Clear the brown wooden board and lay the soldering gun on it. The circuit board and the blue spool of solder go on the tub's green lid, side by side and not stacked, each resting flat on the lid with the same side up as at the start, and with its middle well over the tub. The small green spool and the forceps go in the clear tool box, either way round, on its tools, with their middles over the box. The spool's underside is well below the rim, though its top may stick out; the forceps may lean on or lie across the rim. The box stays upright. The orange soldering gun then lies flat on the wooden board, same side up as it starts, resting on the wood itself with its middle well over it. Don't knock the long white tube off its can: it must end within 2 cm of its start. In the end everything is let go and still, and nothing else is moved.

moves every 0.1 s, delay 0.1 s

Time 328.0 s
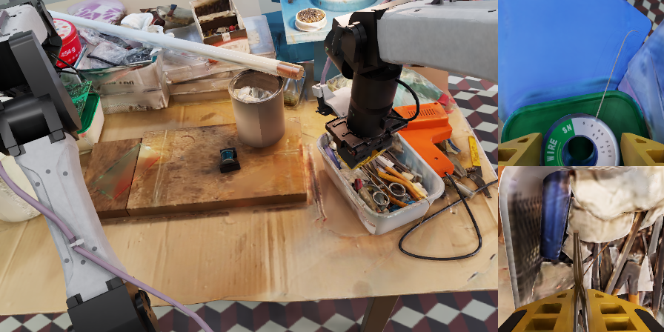C550 R526624356497600505589500546007 L363618407435575507512501599052

L499500498
R501500501500500500516 L499500498500499500514
R501500500500500500516 L499500498500499500510
R497492501500499500512 L504494502500500501506
R494485502501498500500 L510487505501502501500
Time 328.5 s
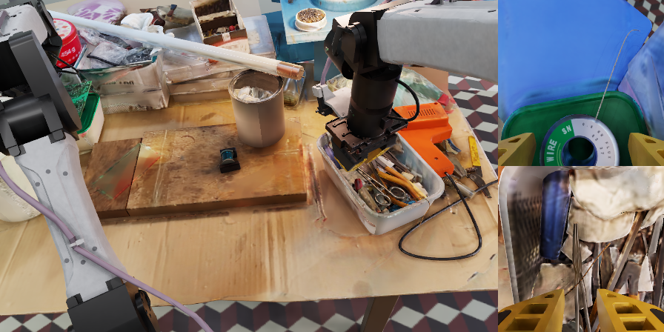C550 R526624356497600505589500546022 L363618407435575506511501599062

R491473505503499501500 L511482505
R487461509505501501500 L512478505
R473464513509503501500 L512474503
R462470515512506501500 L511471502504500501500
R471481511510506500500 L508475502504500501500
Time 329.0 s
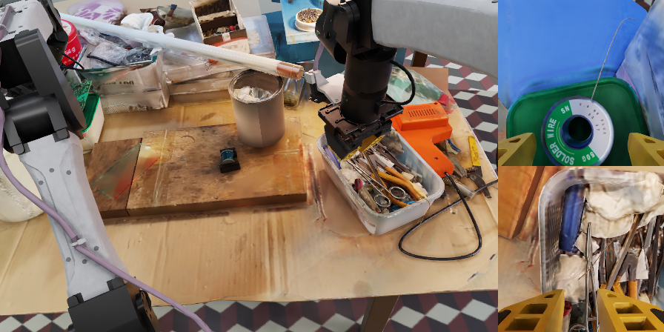C550 R521616356497600506589500546022 L367617407435576505513504599061

R471486513511509500536 L509468504506500502500
R469490515512511500536 L511463505507501503500
R477490514510510500516 L510464504506501503500
R472491513510510500500 L514459504507500503500
R468492516512511500500 L516453503507500503500
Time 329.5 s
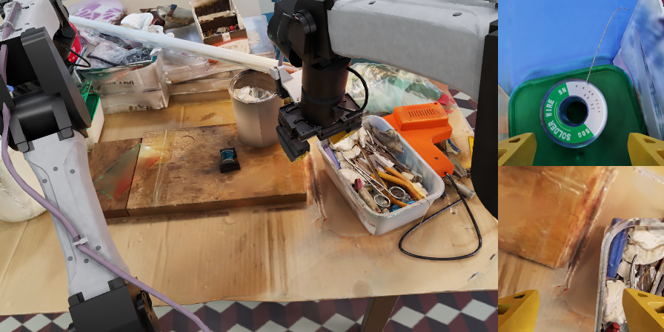C550 R508615358496599516592497540057 L371615407436577504514506599061

R475491516511509500500 L512454504509500504500
R471492513511510500500 L509452498507499502500
R468491516513511501500 L507450490505497501500
R475490516511510501500 L503455493506497501500
R472491513511510501500 L500467499507498502500
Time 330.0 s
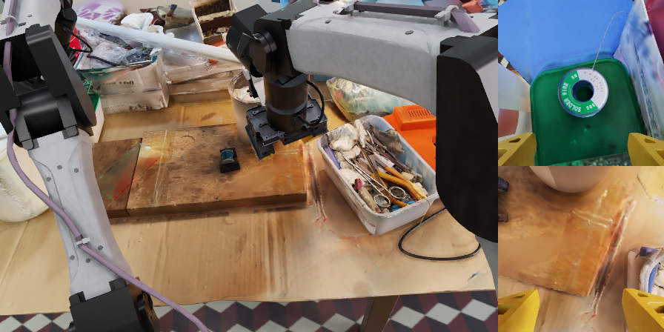C550 R494616361497596527594494533057 L375605406435576504512505599061

R470490516512511502500 L500480500505499501500
R475490515512509501500 L501484499504500501500
R475490513511509501500 L501485500504500501500
R478490513511509501500 L501485499503500501500
R477489515511509502500 L501486499
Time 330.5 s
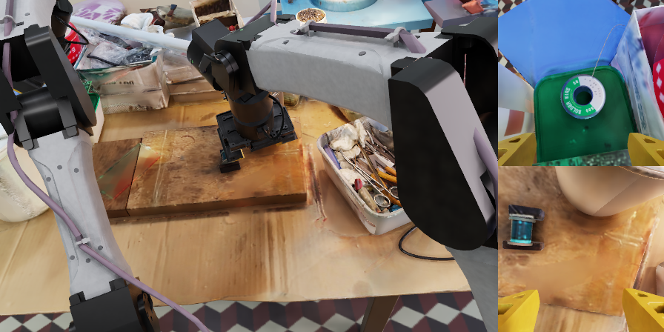C550 R484617364498593536597493525057 L375603406435576504511504599061

R481489512510507502500 L501486499
R484489513509507502500 L501487499
R487489513509507501500 L501490499
R489490513508507501500 L500496499
R489491511508506501500 L500503500
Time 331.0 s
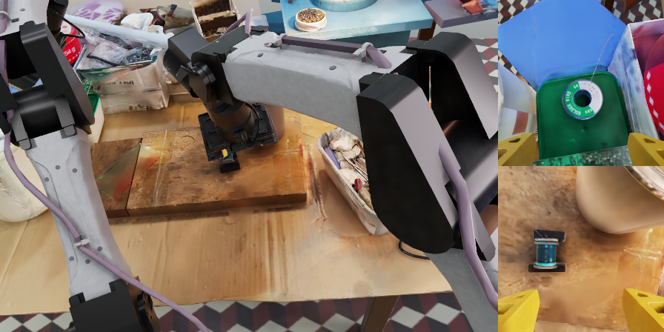C550 R478618366499591541598492520057 L375599406434575507511501599061

R490491511508506501500 L500505500
R490490511508506501500 L500505500
R489489510507505501500 L500505500
R492489509507505501500 L500505500
R495488508506504501500 L500505500
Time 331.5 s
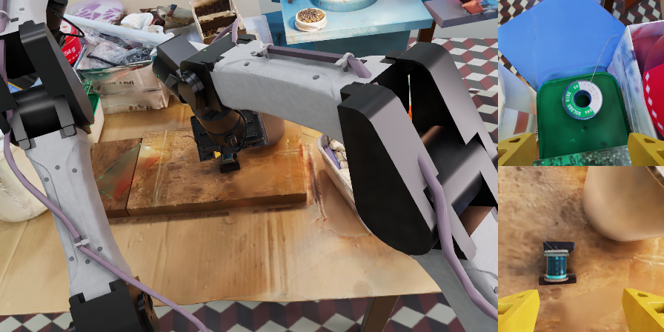C550 R475619367500590544598492516057 L375598406434575507511500599061

R497488507505503501500 L500505500
R497488507505503501500 L500504500
R497488507505503501500 L500504500
R497488507505503501500 L500504500
R498490505504502500500 L500504500
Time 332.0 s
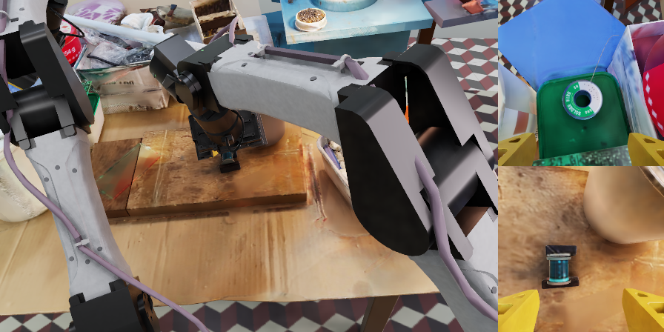C550 R474618369500588547599492514057 L375598406434575507511500599061

R498494503 L500504500
R499498501 L500504500
L500504500
R501502499 L500504500
R501501499 L500504500
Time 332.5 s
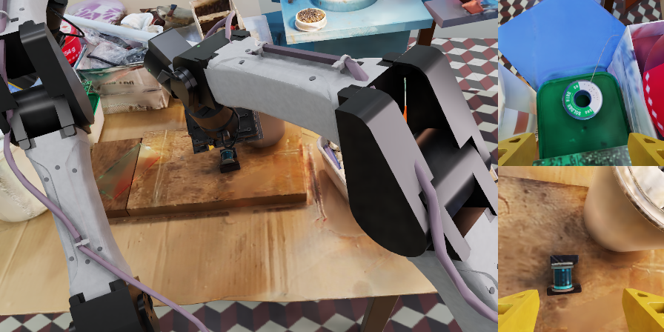C550 R474616369501587549599492512057 L375598406434575507511501599061

L500504500
L500503500
L500502500
L500502501
L500502501
L500502501
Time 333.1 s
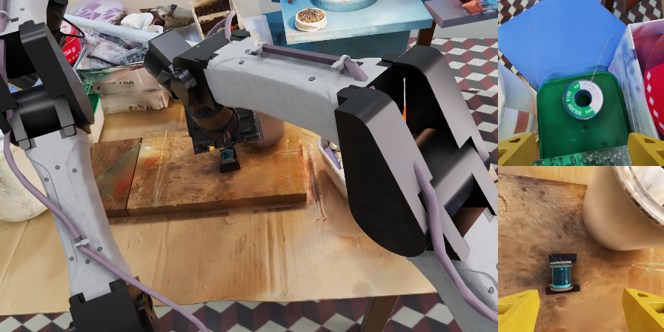C550 R474616369501587549599492512057 L375599406434575507511501599061

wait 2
L500498501
L500497501
L500497501
R492506503500498501500 L500497501
R484512507501497501500 L500497501
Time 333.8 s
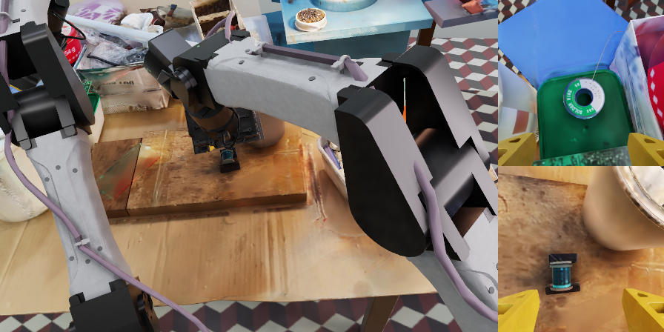C550 R473616370501587549599492512057 L375600405434575506511502599061

R485525506499497500500 L500498501
R489535504498497499500 L500498501
R495534502498497499500
R499529501498498499500
R503526497497498498500
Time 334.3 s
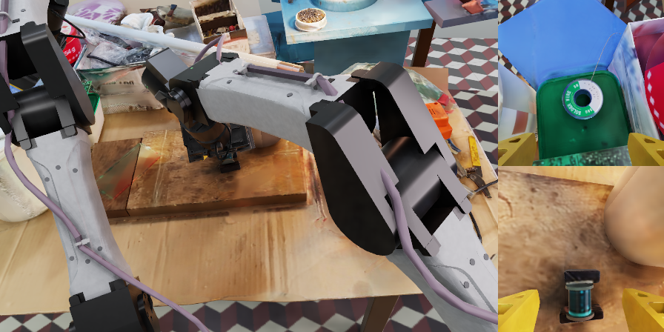C550 R469625373499586550599493513057 L375599406434575506511501599061

R504528496497498498500
R504524496497498498500
R503519497497498498500
R503514497498498499500
R502512497
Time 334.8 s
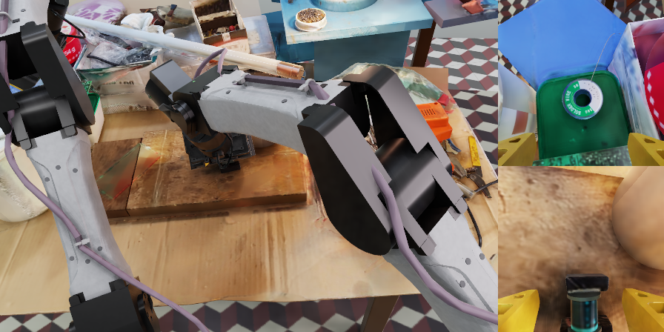C550 R468629373499586550599493514057 L375599406434575506511501599061

R504511496497499499500
R504510496497499498500
R504509496497499499500
R504509496498499499500
R504509497498499499460
R503505498498499499460
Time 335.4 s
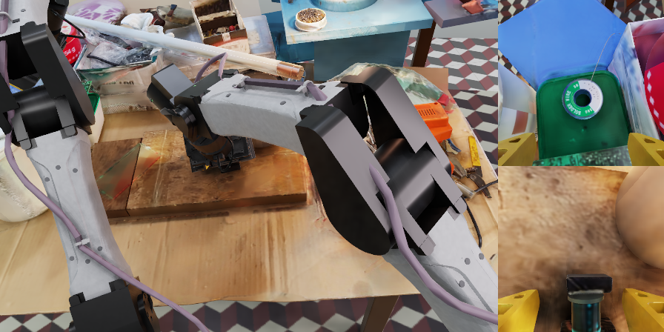C550 R469632372500587549599492515036 L375599406434575506511501599061

R501500500500499500476
R500500500500499500488
R500500500500500500488
R500499500500500500488
R499490501
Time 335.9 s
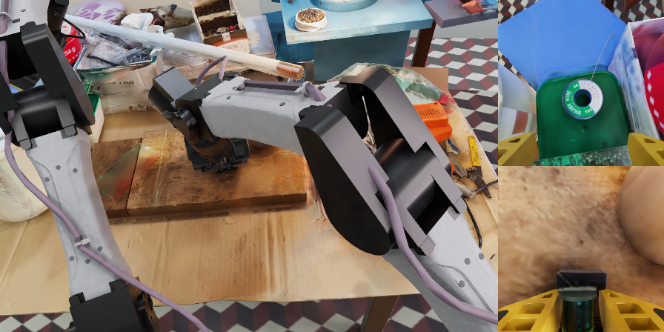C550 R469632372499588548598492516024 L375599406434575506511501599061

R498481502501500501490
R498469502
R497458503502500502490
R496460506503500503490
R493467508505500504490
R494476506504500504490
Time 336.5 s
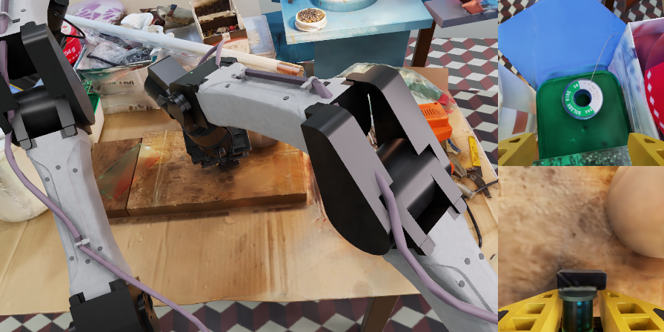C550 R470627371502589546598490516024 L375599406434575506511501599061

R496479505504501503490
R496479505504501503490
R496479505504501503490
R497482505503500503490
R499486503503500502490
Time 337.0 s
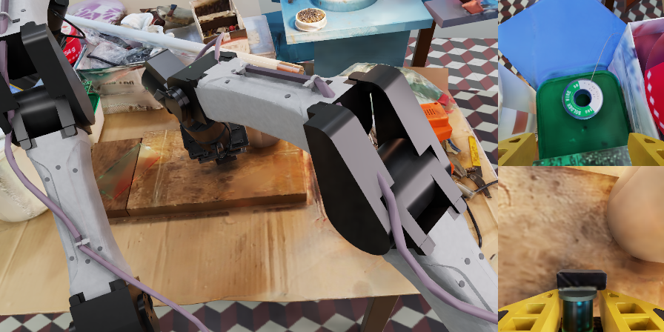C550 R469625372500588547598491516024 L375599406434575506511501599061

R499489502
R499490501
R500491501
R500492501
R500495501
